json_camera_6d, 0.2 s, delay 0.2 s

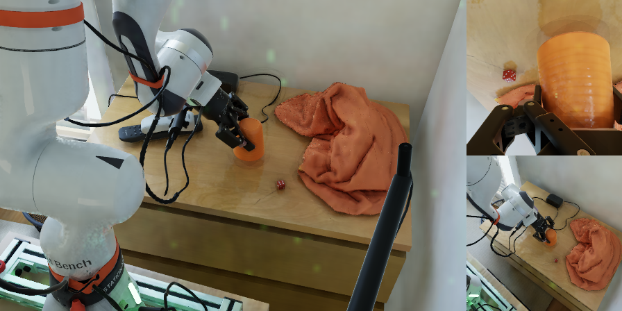R 46 -43 1182, 70 57 43, 14 -70 70, 68. Camera 876, 0 -71 -71
{"arm": {"position": [0.046, -0.043, 1.182], "rotation": [-0.705, 0.422, 0.570, 0.143, -0.703, 0.697], "gripper": 0.068}}

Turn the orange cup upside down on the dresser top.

{"arm": {"position": [0.045, -0.033, 1.193], "rotation": [-0.705, 0.423, 0.569, 0.143, -0.702, 0.698], "gripper": 0.050}}
